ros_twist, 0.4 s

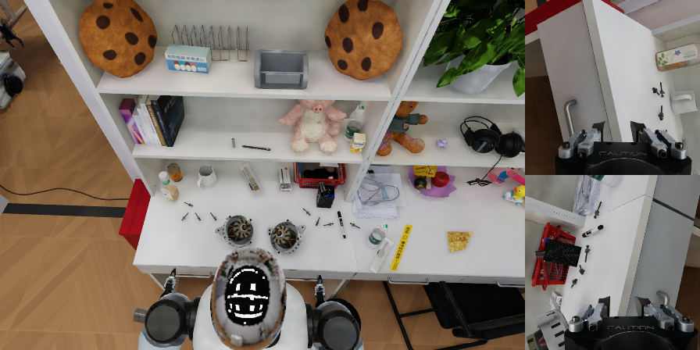R 254 -262 30, 90 -9 -43, -44 -24 -87, 34. L 251 362 22, 88 6 -46, 46 -20 86, 35. Camera -143 -26 1368, 57 2 -82, 5 -100 1

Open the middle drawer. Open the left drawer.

right_twist: {linear: {x: -0.045, y: 0.026, z: -0.071}, angular: {x: 0.28, y: 0.07, z: -0.03}}
right_gripper: {position: 0.034}
left_twist: {linear: {x: -0.052, y: -0.005, z: -0.061}, angular: {x: -0.25, y: 0.02, z: 0.05}}
left_gripper: {position: 0.034}
